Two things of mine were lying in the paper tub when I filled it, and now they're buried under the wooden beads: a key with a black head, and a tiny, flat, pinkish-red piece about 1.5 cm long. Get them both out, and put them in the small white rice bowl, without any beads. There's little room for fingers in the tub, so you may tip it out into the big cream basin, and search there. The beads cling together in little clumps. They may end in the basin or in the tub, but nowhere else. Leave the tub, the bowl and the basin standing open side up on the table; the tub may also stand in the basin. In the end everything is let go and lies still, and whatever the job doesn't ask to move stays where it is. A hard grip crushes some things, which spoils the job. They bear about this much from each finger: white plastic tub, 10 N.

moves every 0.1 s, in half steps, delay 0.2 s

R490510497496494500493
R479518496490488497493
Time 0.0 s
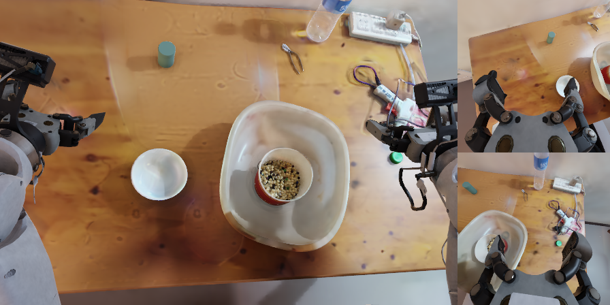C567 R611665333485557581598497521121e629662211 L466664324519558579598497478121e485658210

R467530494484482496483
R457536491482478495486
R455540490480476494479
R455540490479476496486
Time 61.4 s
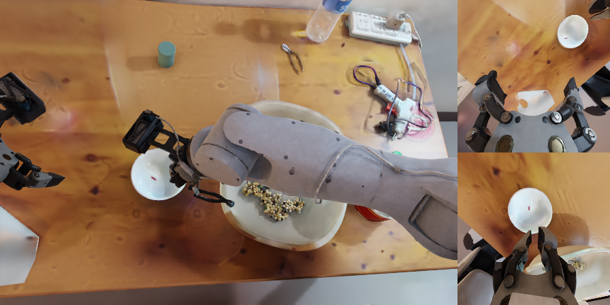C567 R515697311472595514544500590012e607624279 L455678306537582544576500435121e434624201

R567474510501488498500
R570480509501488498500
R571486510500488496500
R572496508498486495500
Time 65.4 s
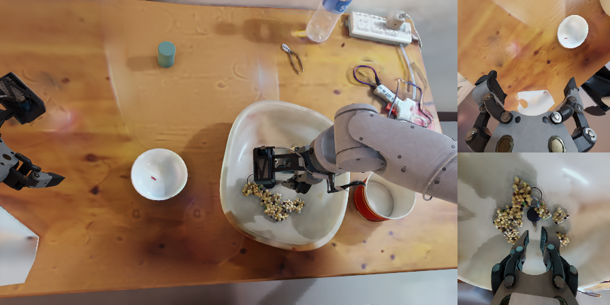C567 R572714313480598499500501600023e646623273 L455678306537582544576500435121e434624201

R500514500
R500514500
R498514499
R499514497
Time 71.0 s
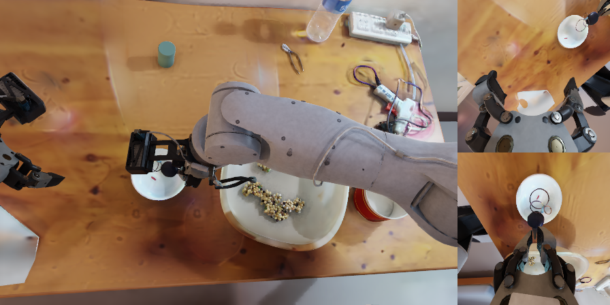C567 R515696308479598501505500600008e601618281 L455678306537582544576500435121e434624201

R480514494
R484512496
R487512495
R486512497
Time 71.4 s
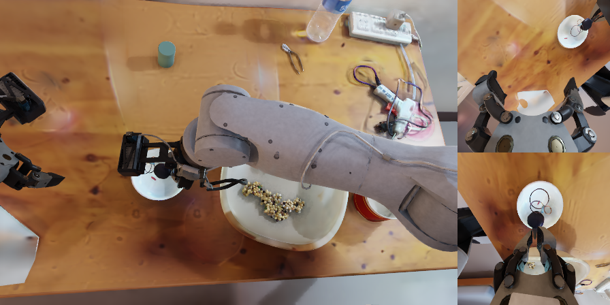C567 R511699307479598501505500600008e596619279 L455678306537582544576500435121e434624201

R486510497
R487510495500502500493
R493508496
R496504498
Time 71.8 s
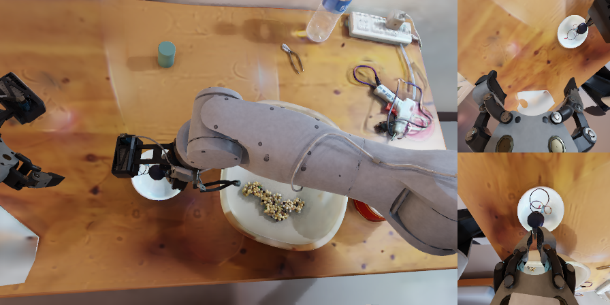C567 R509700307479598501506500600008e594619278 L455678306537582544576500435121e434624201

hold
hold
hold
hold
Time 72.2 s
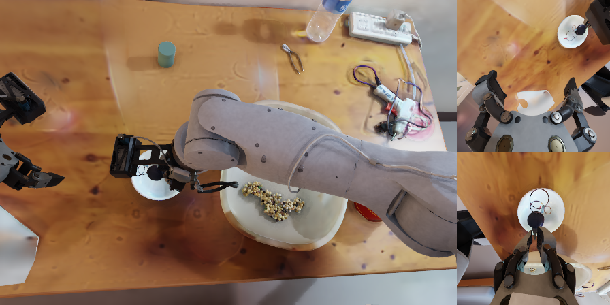C567 R509701307479598501506500600008e593620278 L455678306537582544576500435121e434624201

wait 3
R497514501
R495526502
R494542503
R491552504
R496548500
R497536496
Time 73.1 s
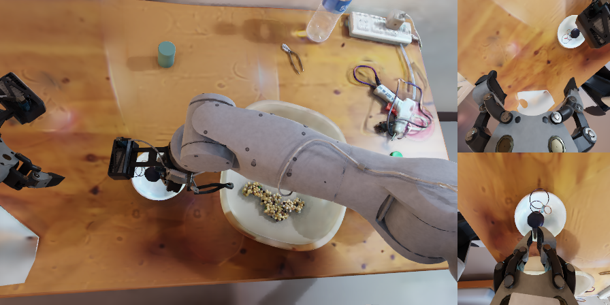C567 R508707308479598501506500600008e589621275 L455678306537582544576500435121e434624201

R498518499500500500514
R500506500500500500512
R498500499500500500509
hold
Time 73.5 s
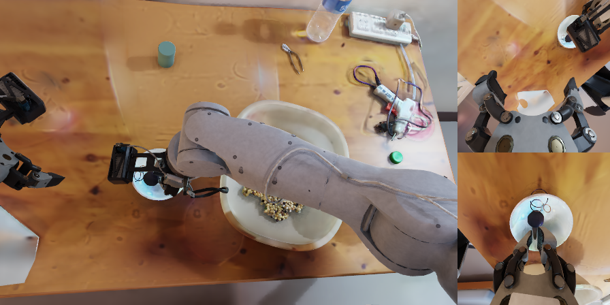C567 R507713308479598501506500600014e585623272 L455678306537582544576500435121e434624201

hold
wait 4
R502484501
R502468501
R499440502
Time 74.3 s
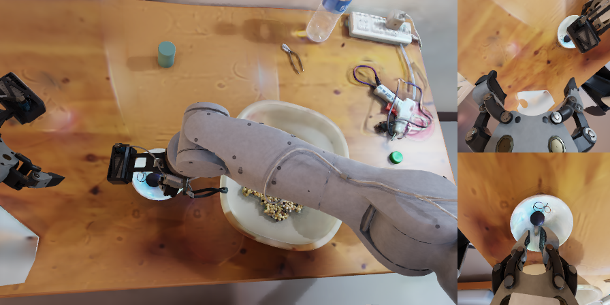C567 R507713308479598501506500600019e586623273 L455678306537582544576500435121e434624201

R499420502
R497418505502498513524e554492526
R497426505501498523524e571506523
R503432504500502527539
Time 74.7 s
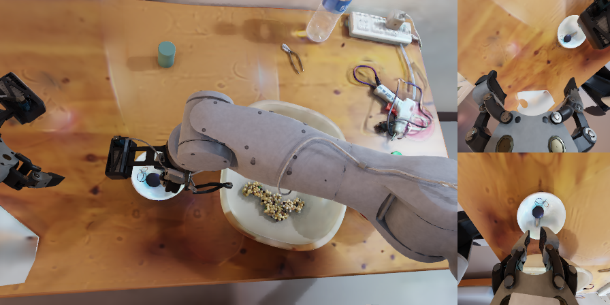C567 R507701307478598501506500600023e591620277 L455678306537582544576500435121e434624201

R503432504501502528527
R501430503502500526539
R503430504500500525526
R503456504501500516515
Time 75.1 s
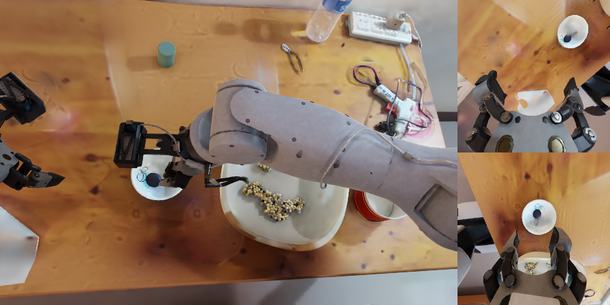C567 R506687307461592502506500600069e604621280 L455678306537582544576500435121e434624201

R504484505
hold
hold
hold
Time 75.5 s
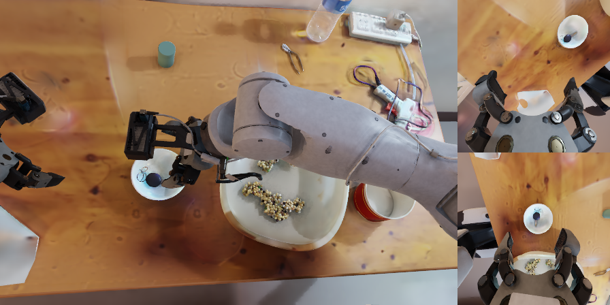C567 R507681308453588502505500600090e611620281 L455678306537582544576500435121e434624201

hold
hold
hold
hold
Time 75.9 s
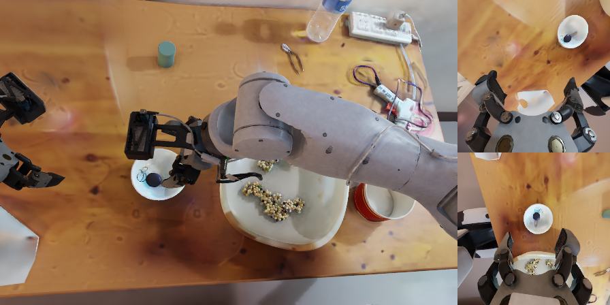C567 R507680308453588503505500600090e611620281 L455678306537582544576500435121e434624201

hold
hold
hold
hold
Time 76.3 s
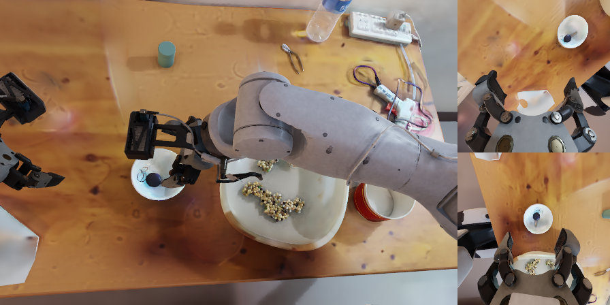C567 R507680308453588503505500600090e611620281 L455678306537582544576500435121e434624201

hold
hold
hold
hold
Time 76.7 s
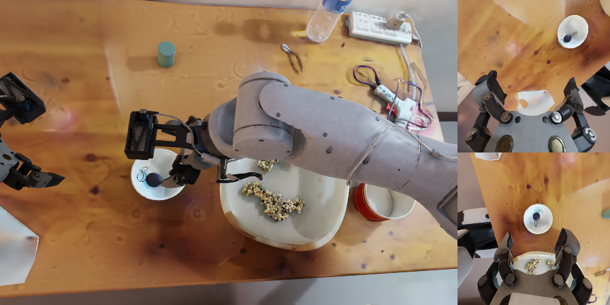C567 R507680308453588503505500600090e611620281 L455678306537582544576500435121e434624201

done
